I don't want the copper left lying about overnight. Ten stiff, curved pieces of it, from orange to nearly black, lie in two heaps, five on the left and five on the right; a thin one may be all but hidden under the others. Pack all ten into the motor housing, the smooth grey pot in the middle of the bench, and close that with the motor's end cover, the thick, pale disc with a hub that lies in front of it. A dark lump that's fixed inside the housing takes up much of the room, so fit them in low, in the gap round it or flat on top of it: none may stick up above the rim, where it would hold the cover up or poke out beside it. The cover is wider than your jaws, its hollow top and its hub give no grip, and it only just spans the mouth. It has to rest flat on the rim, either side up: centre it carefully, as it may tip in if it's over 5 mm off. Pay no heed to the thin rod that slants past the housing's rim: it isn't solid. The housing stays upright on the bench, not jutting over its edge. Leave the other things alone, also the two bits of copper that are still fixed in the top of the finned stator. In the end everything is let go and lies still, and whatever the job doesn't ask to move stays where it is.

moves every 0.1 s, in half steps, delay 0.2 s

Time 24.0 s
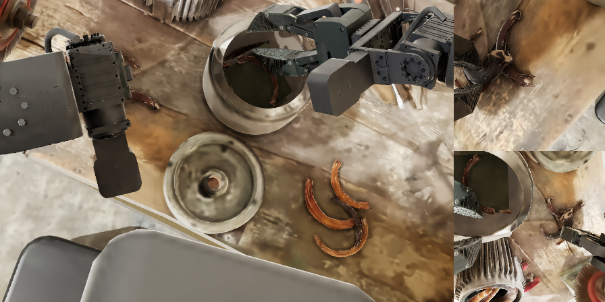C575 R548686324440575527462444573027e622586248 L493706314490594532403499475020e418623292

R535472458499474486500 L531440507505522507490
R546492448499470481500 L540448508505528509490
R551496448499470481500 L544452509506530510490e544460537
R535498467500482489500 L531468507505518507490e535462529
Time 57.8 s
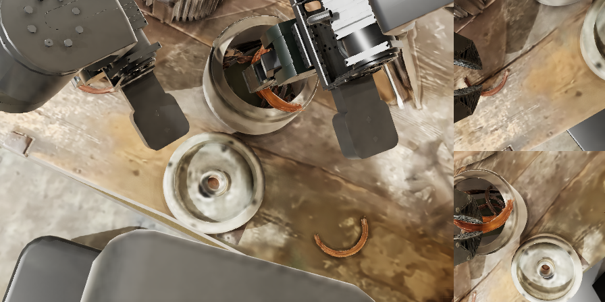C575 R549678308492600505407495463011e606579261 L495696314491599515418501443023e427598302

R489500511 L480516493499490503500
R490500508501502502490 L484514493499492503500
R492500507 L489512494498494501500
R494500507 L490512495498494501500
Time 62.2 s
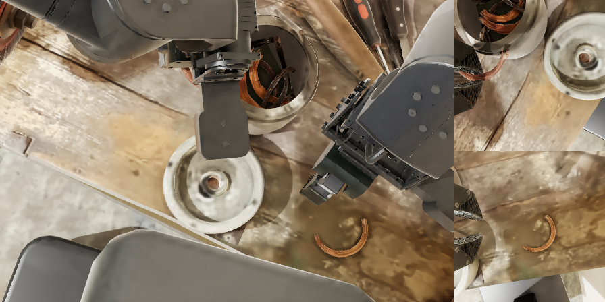C575 R570687277506600495443500418021e619581251 L526683315497599517401499489009e448588307

R518528452494484496500e504492494 L546498503501514497491
R520522458496486495500 L543498505500512500491
R521524460498484494500 L548498503500512500491
R521528453496484495500 L548498503502512499491
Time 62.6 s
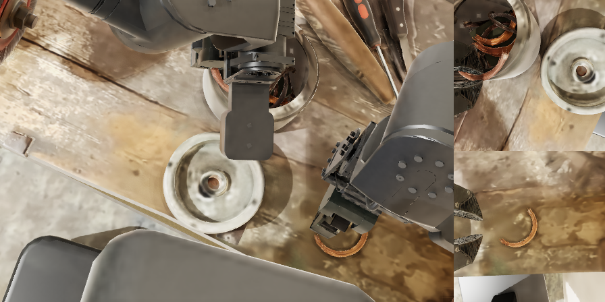C575 R574693267510599495455500411021e620583249 L536683315499599517400499501009e456588308

R517524461497486497500e501498497 L539498502502510499491
R515520466497490497500e499490498 L533498502499510498491
R512508480499494496500 L520498501499506498491
R508506486499496498500 L516498502502504499491
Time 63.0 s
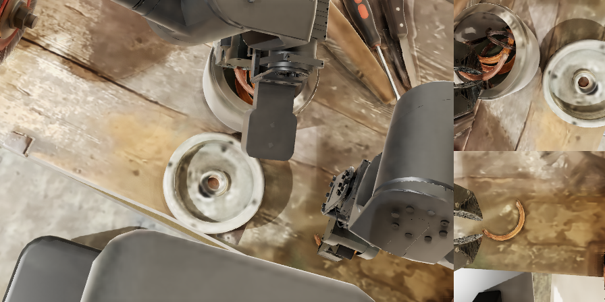C575 R578698259514599494464499407021e621584249 L544683315500599517400499509009e463589308

R506508487499494498500 L519498499
R507510484 L520498501499504498491
R507510484499496498500e496492501 L515498501499504498491
R508508486e494488502 L513498501
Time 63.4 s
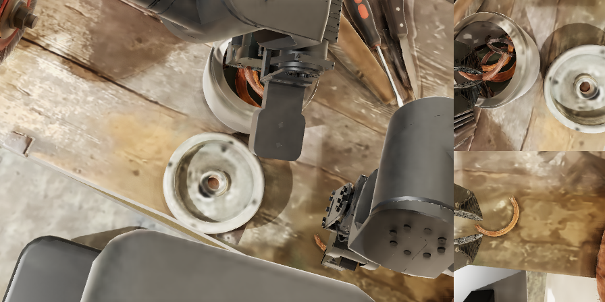C575 R579699257515599495467500406021e621583249 L546683316501598517401499511009e465589308

R509504490499496498500 L514498499500504500492
R507506491499496498500 L515496501
R505506490497496499500 L515496501501504497492e504516500
R503506492 L510498498e499518503
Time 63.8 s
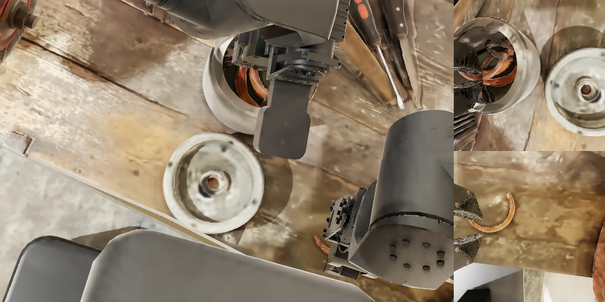C575 R580700255516599495469500405021e621582249 L548683316501599517401499513009e466590308

R502504493 L505500496
R502502495
R502502495 L503496501
R502502495 L503498501
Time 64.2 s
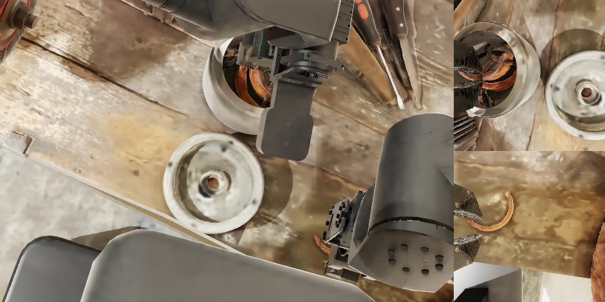C575 R580700255516599495470500404021e621582249 L549683316502598517401500514009e466591308

R502502495
hold
hold
hold
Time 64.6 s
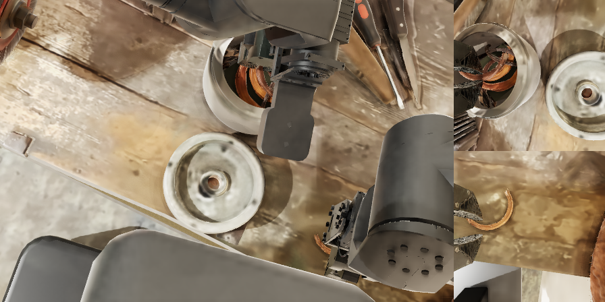C575 R580701254516599494471499404021e621583249 L550683316503598518401500514009e466592308

hold
R504514499502498499500 L501512504
R507528497 L502524506
R503530492 L501528502
R502526495 L499528498
R502518499 L499520498
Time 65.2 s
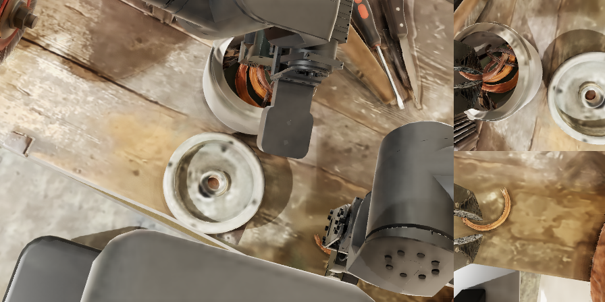C575 R581705254517598495472500404021e621585249 L550686317503598518401500514009e467593308

R502512499 L499514498
R500506500500500500479 L502506499499500503514e500518500
R498502501500500500479 L504504499499500503511e502518499
R499500503500500500486 L507502495497500499509
